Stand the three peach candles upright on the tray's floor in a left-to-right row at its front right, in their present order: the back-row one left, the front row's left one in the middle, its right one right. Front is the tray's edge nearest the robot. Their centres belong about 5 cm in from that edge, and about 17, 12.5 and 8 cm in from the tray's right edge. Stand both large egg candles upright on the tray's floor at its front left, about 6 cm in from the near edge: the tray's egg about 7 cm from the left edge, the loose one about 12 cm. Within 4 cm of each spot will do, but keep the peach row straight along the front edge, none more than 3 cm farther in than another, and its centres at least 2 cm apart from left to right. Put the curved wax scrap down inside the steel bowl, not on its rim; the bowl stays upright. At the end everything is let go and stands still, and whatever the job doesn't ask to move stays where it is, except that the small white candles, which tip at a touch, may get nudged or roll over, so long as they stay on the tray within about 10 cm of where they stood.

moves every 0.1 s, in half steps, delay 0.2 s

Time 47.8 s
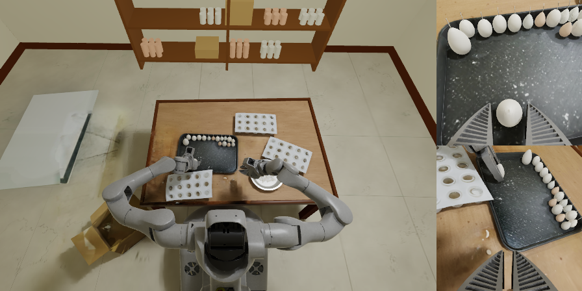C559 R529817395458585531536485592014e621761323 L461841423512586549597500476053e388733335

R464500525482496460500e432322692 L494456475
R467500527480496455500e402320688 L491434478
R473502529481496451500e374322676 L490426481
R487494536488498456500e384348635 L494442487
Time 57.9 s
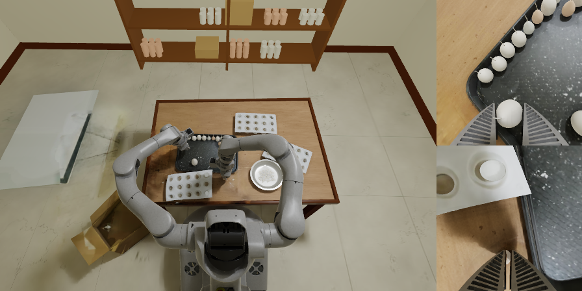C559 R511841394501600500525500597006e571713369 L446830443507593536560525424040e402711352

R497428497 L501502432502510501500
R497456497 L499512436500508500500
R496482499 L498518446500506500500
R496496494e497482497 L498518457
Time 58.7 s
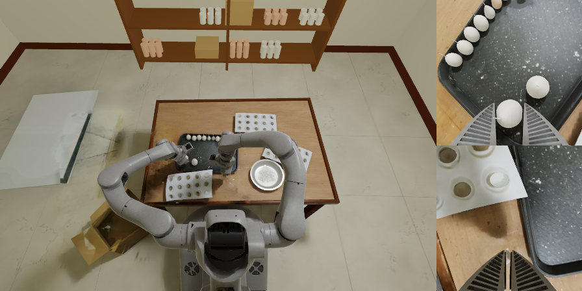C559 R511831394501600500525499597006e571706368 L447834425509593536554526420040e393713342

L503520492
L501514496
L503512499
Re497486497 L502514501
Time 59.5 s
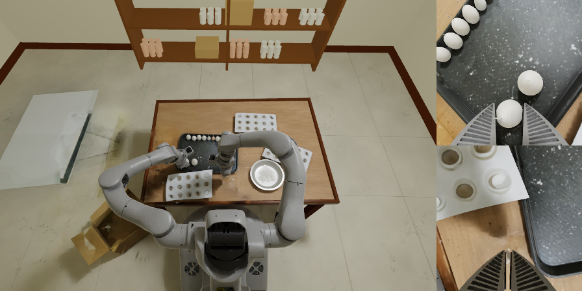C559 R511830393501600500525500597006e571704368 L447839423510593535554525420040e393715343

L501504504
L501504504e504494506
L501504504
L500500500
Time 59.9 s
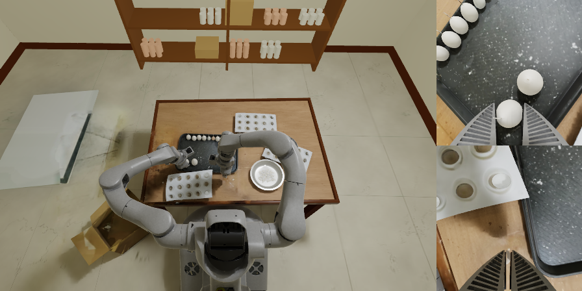C559 R511831393501600500525500597006e571704368 L447840423509593535554525420040e393716343

L500500500
L501496504
L499498504
L499498502
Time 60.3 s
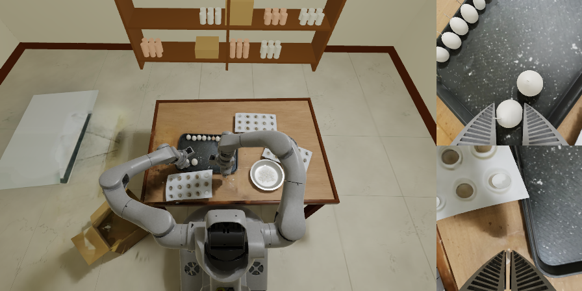C559 R511831393501600500525500597006e570704368 L447840424510593536554525420040e393716343

hold
R523494502 L499498502500500500515
R543488505 L497498501500500500515
R565486514 L498498499500500500511
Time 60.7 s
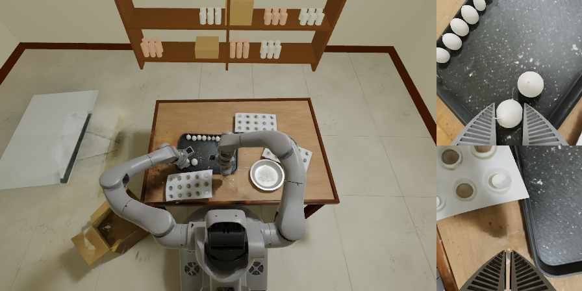C559 R513830392501600499525501597006e574703367 L448840424510593536554525420047e393716343

R571488516
R565492514
R565494514 L498484495
R571496514 L498468489
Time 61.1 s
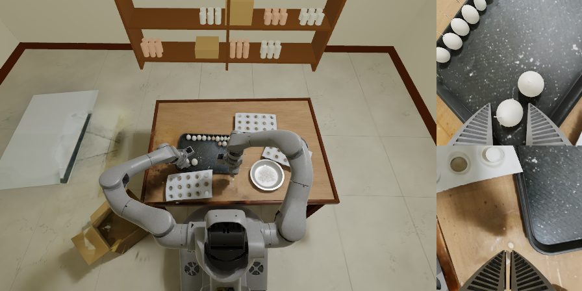C559 R527829394501600499525501597006e584701364 L447839424510593536554525420052e392715342

R569498516e560508479 L499462485
R567498515e561510477 L497454484
R573498511 L496446486
R571500508 L496444486
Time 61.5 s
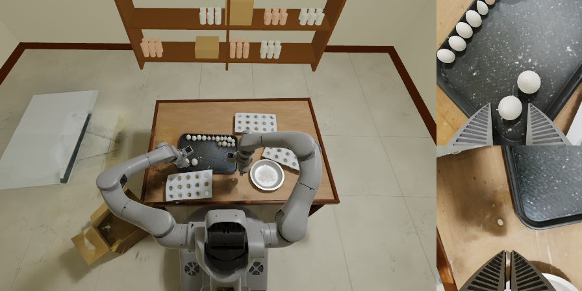C559 R538828396500600500525500597006e593700360 L447832421510593536554525420052e391712340

R567496513 L517454500501506503479
R571498514 L537462511501510504479
R567498515 L546468514501512504491
R562504516e547516470 L554484521501516504500e540472542
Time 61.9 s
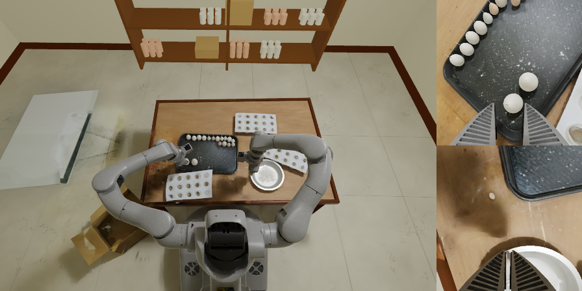C559 R555829397501600499525501597006e604701354 L450822422509593536550527418029e393708341

R562510516e544522471 L565500527502520507500e551474554
R565518508 L573498539504522508500
R549522505 L577502535504520508500
R535520510 L576508531502520507500
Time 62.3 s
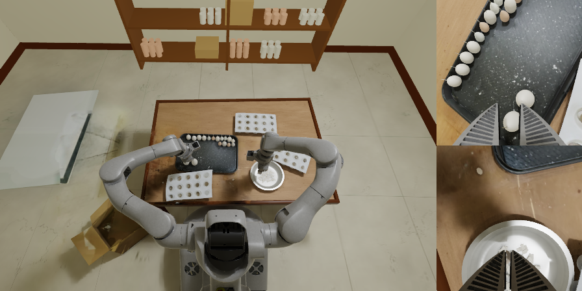C559 R567832398501600499525501597006e611703349 L462821427509593536538530413030e401704349

R530522511 L575512528502522507500
R519516507 L573514528502522507500
R509508505 L575512528502520507500
R504502506 L575510528500520506500e578486536
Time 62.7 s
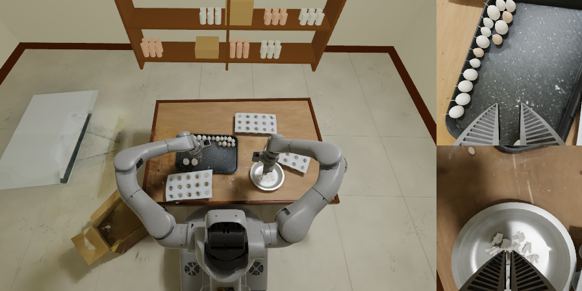C559 R571835399500600499526501597006e613704347 L473822433508593536526533409030e412703357

R504502506 L575512527500522506500e580486532
R505502504 L577502535504522508500
R505502504 L576504531504522508500
R503500503 L575508528502522507500
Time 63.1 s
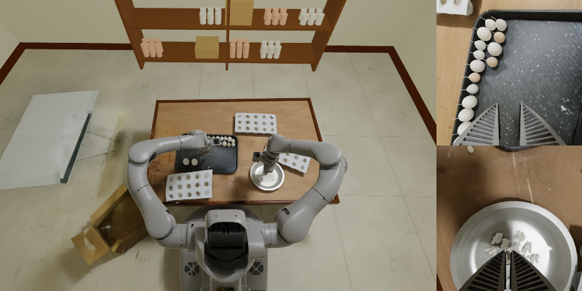C559 R571835399500600499526500597006e614704347 L487824439508593536511535407030e427701364

L576510531502520507500
L574508530502520507500
L572512525501522509500
L565514521502520507500
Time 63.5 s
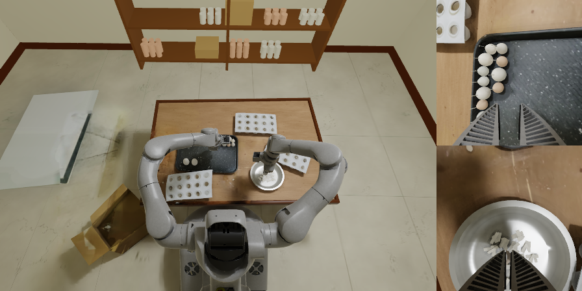C559 R571835399500600500525500597006e614705347 L501825447507593536495537407030e443701367

L558512516501516504500e553520506
L545512512499512504500
L534512506499508502500
L526514505499506502500
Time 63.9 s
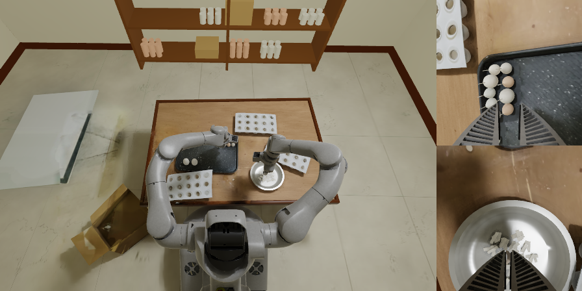C559 R571835399500600500525500597006e614705347 L511826451507593536485537408030e453703368

L518518504
L516518503
L513518500500504500500
L511516500
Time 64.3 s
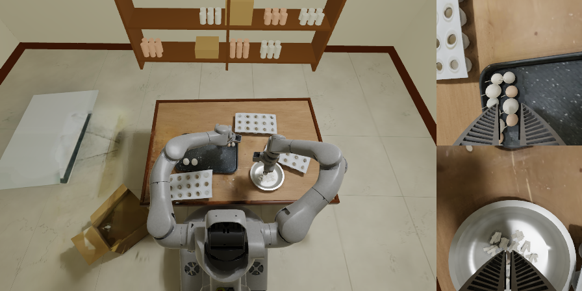C559 R571835399500600500525500597006e614705347 L514828452507593536484537408030e457705368

L510514501
L510512501
L511514500
L509512499499504502500
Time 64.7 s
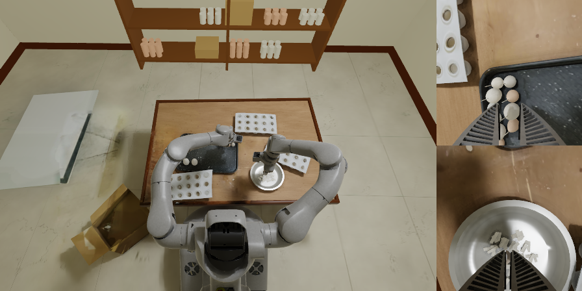C559 R572835399501600500525500597006e614705347 L515829453508593537483537409030e459707369

L505510498
L503508497
L501506496
L501506496
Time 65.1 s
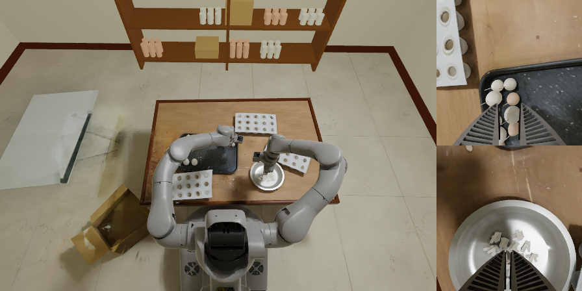C559 R572835399501600500525500597006e614705347 L516830453507593536482537409030e461708368

L501504498
L501504498
hold
hold
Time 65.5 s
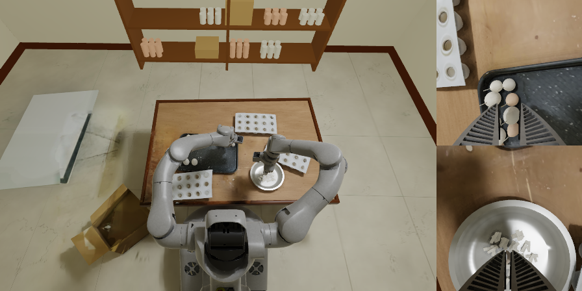C559 R572835399501600500525500597006e614705347 L516831453507593536481537409030e461708369

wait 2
R502512501 L503516503
R504524501 L504534508
R502530501 L506540508
R500530500 L505538510
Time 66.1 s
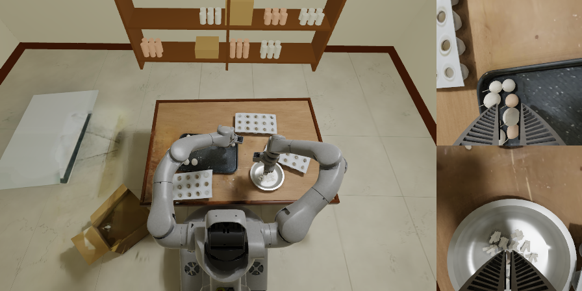C559 R572838399501600500526500597006e614706348 L517835454507593536481537409030e463711369

R500518500500500500514 L505530510
R498506499500500500514 L504528506
R496500499500500500509 L503516503498500499495
L500510500498500499495
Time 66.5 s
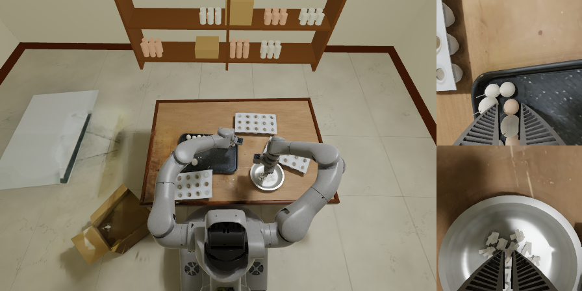C559 R573840399501600500526500597018e614708348 L517840456507593536481537409030e465715369

R496474499 L500502500500500500487
R494446498 L500502500500500500491
R496420501 L499478496500500500494
R498410499e514464473 L498454493500500500494
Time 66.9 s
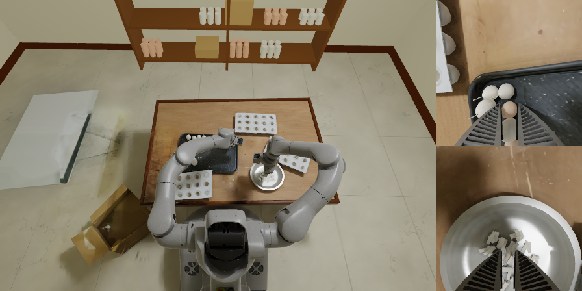C559 R572834400501600500525500597018e614705347 L518841456508593535481536409022e465715369

R501416498e514468473 L494434492500498500494
R501424503 L494428492500496500504
R501454504 L495454496
R501482504 L495480502e485494501
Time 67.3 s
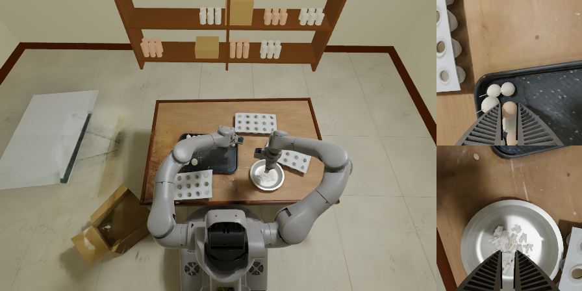C559 R572819399501600500526500597018e615699344 L518831454508593535481536409022e463710369

L497496501e489504502
L494502498
L496500499
L496498501
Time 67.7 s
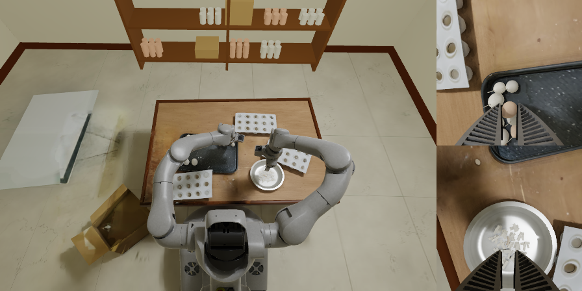C559 R572818400501600500526500597018e615698343 L518829454508593535481536409022e461709369

hold
hold
hold
hold
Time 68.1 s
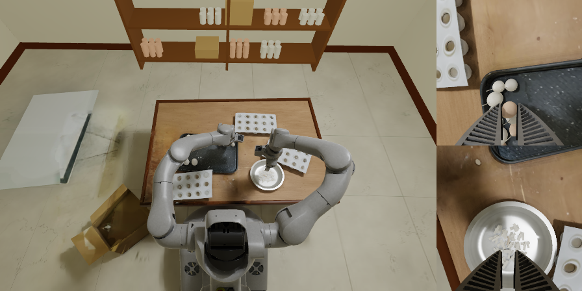C559 R572818400501600500526500597018e615698343 L517829454507593535482536409022e460708369

hold
L497500478502504501500
L493502455502506501500
L488500438500506500500
L483498435500506500500
L485498440500506500500
L485500440500506500500
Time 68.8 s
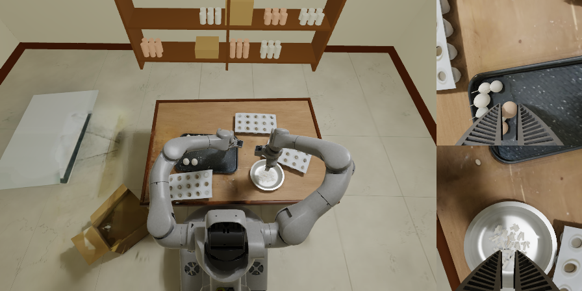C559 R572818400501600500526500597018e615697343 L515830441509593535477536410022e451705369

L485500433501508498500e446500498
L485500433500508500500e448502498
L483512439
L486520449500504500500
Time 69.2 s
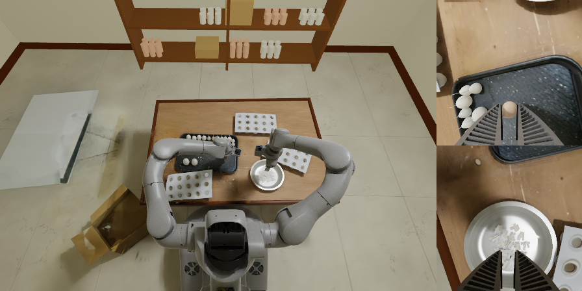C559 R572818400501600500526500597018e615697343 L513830428511593535472537411022e443705369

L489522454
L492526468
L497528480
L496528486
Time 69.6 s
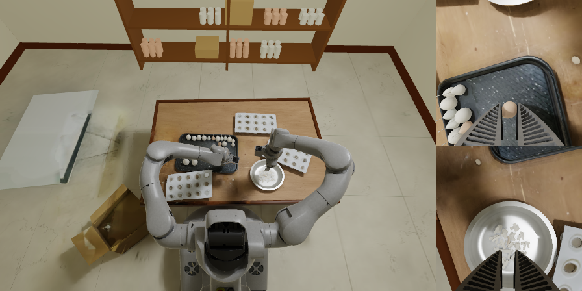C559 R572818400501600500526500597018e615697343 L511834421511593535471537412022e439707369

L498524489
L497520490e506500500
L496514492e506492500
L504506499
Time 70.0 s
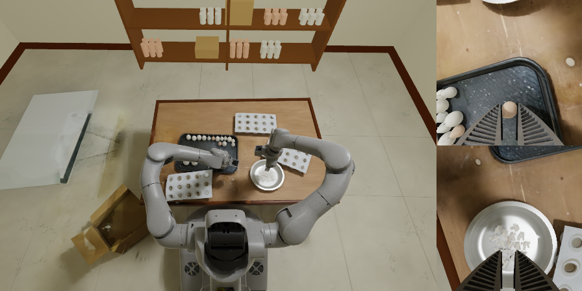C559 R572818400501600500526500597018e615697343 L510838419511593535471536411022e439709369

L504508501
L503514499
L503516497
L505514498
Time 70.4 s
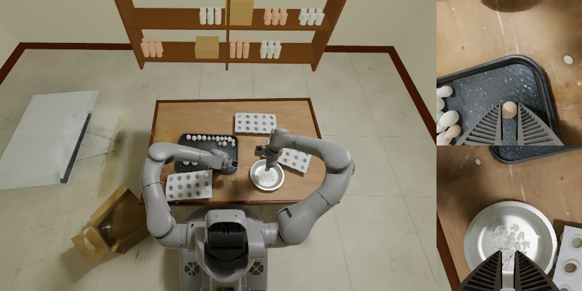C559 R572818400501600500526500597018e615697343 L510839419511593535471537411022e440709369

L504510499
L504506501
L504502501e504492499
L504502499e504492499
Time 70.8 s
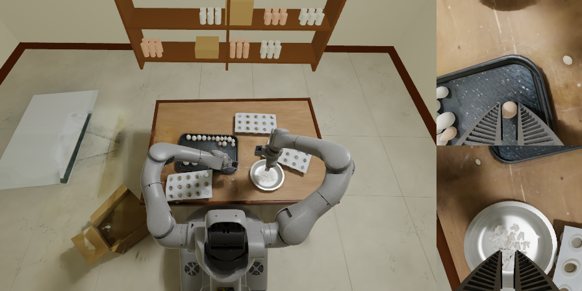C559 R572818400501600500526500597018e615697343 L510841419511593535471536411022e440710369

L504500501
L504500501
hold
hold
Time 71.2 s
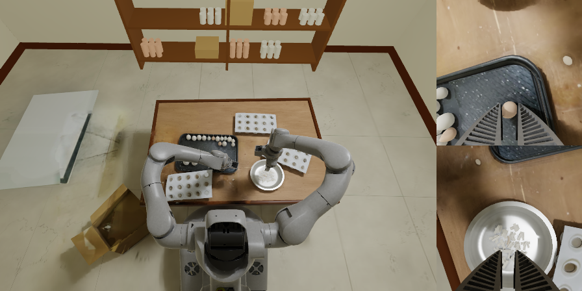C559 R572818400501600500526500597018e615697343 L511841419511593535471537412022e441710369

hold
hold
hold
L500500500500502500514
L501500498500502500510
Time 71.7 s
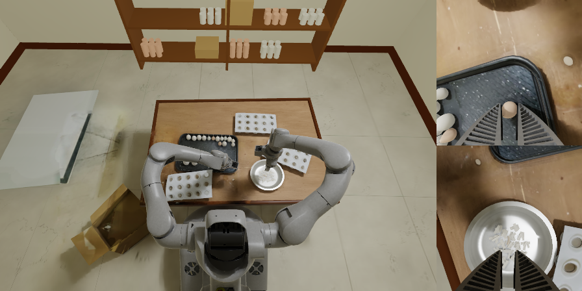C559 R572818400501600500526500597018e615697343 L511841419511593535471537412024e441709369

L500498500500500500507
hold
L497478490
L493458483
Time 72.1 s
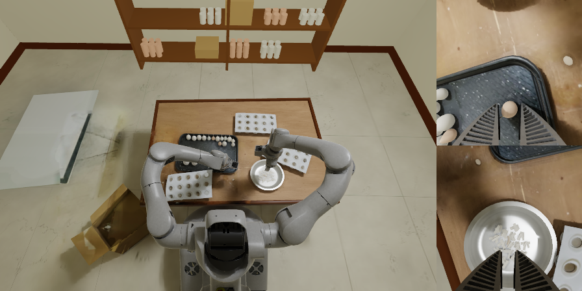C559 R572818400501600500526500597018e615697343 L511841419512593535471537412031e440708369

L485446499
L481444519500496500500
L481462546500494500500
L487480566500494500500e512478496
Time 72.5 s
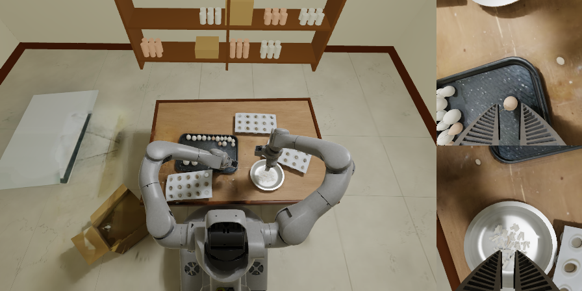C559 R572818400501600500526500597018e615697343 L508831419511593534472536411031e439703368

L485490573502494501500
L489490573503494499500
L487492572500494500500
L486494569500494500500
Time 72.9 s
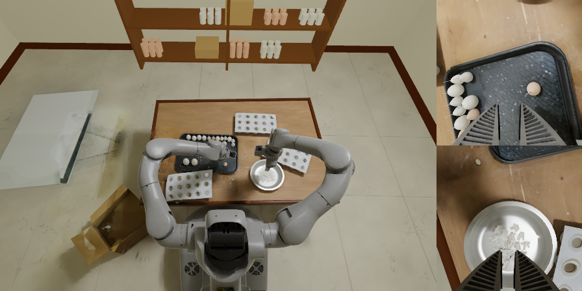C559 R572818400501600500526500597018e615697343 L505829433510593535476536410031e441701367

L489494566500494500500
L490498558
L492502548500496500500
L493504538e509518505
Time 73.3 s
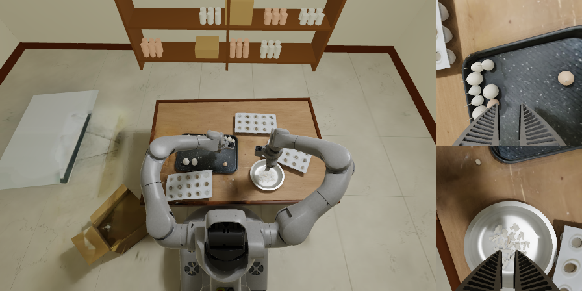C559 R572818400501600500526500597018e615697343 L503827445508593536479537409031e443701368

L496504524
L499510515
L500514513500498500500
L498514512
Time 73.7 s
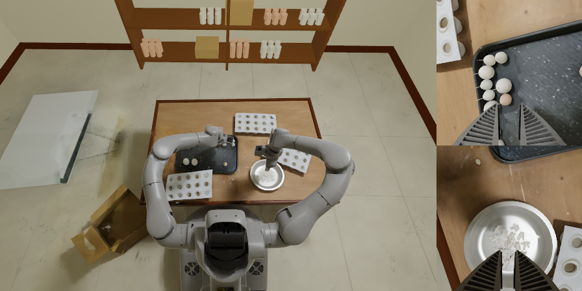C559 R572818400501600500526500597018e615697343 L502828451508593536481537409031e446704369

L499512510
L499510510
L498512506
L498512506
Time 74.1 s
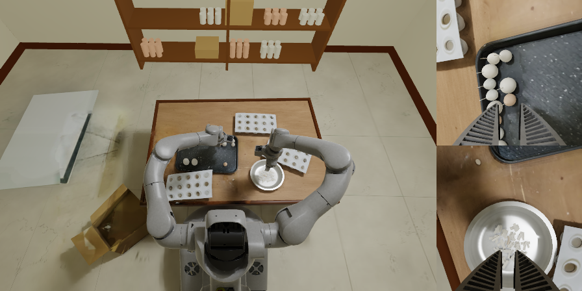C559 R572818400501600500526500597018e615697343 L502829454507593537482537409031e447706369

L498512506
L499510504
L498508499
L499506497
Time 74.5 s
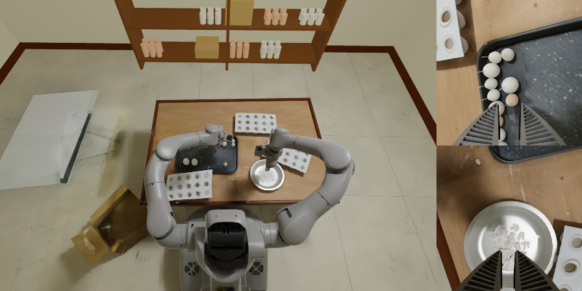C559 R572818400501600500526500597018e615697343 L502830455507593536482537409031e448706369

L499504497
L499504497
L499504497
L499504497
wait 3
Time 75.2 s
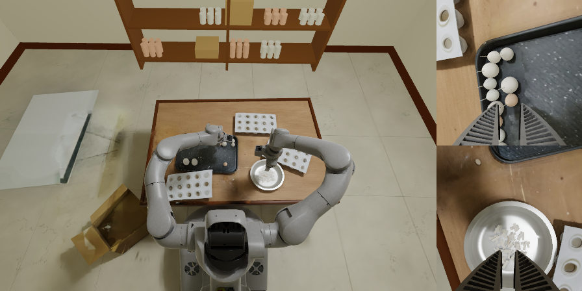C559 R572818400501600500526500597018e615697343 L501831455507593536481537409031e449708369

hold
L503518503
L506534508
L505540510
L504536512
L504530514
L504524512
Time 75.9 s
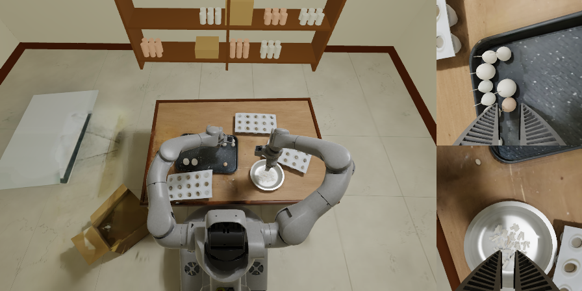C559 R572818400501600500526500597018e615697343 L502838456507593536481536409031e451712370

L504516508500500500494
L501508503500500500494
L499502502500500500487
L499500502500500500491
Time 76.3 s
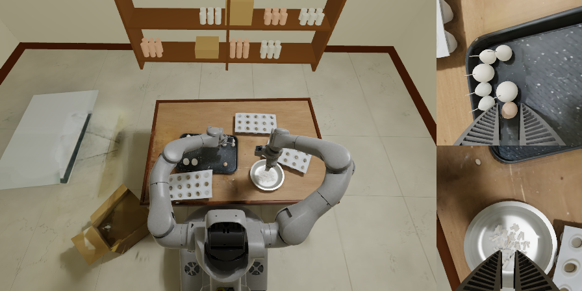C559 R572818400501600500526500597018e615697343 L503841458507593536481537409025e453715370

L499500502500500500494
L499500502500500500494
L499500502500500500494
L499476496500500500504
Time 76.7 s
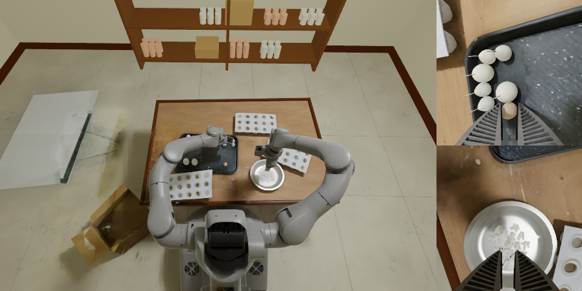C559 R572818400501600500526500597018e615697343 L503841458507593536481537409022e453714370

L499454491
L494434494
L496428494
L496452499e478476496
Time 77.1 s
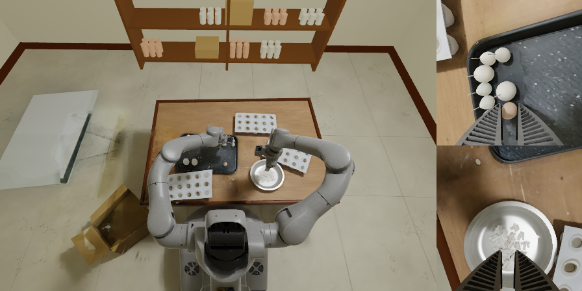C559 R572818400501600500526500597019e615697343 L503835456507593535480536409022e451711370

L497478503e485496499
L494498500
hold
hold
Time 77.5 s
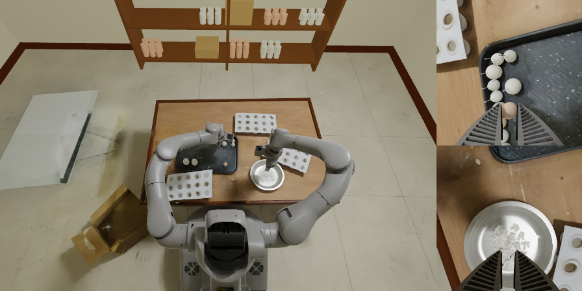C559 R572818400501600500526500597019e615697343 L502830456508593536480536409022e448707369

L499498502
hold
hold
L497500478
